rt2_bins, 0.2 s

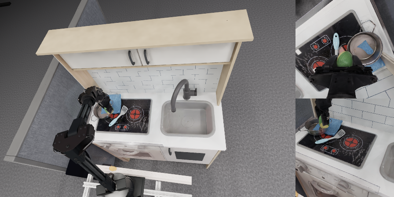R 320 125 86, -2 -1 -100, 51 86 -2, 34. Camera 6 -251 764, 47 23 -85, 13 -97 -19

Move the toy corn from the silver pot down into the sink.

0 122 105 126 128 129 114 125
